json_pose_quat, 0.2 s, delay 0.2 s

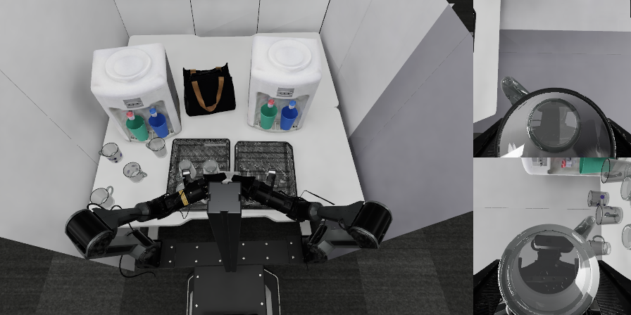R 181 -19 265, 45 89 -1, -2 0 -100, 65. L 188 27 264, 41 -91 0, 0 0 100, 70. Camera -162 -4 1091, 47 -2 -88, -3 -100 1
{"right": {"position": [0.181, -0.019, 0.265], "rotation": [0.685, -0.691, 0.168, -0.158], "gripper": 0.065}, "left": {"position": [0.188, 0.027, 0.264], "rotation": [0.691, 0.692, 0.147, 0.146], "gripper": 0.070}}

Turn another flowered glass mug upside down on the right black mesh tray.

{"right": {"position": [0.179, -0.018, 0.265], "rotation": [0.686, -0.692, 0.161, -0.158], "gripper": 0.054}, "left": {"position": [0.187, 0.026, 0.265], "rotation": [0.692, 0.692, 0.146, 0.146], "gripper": 0.100}}
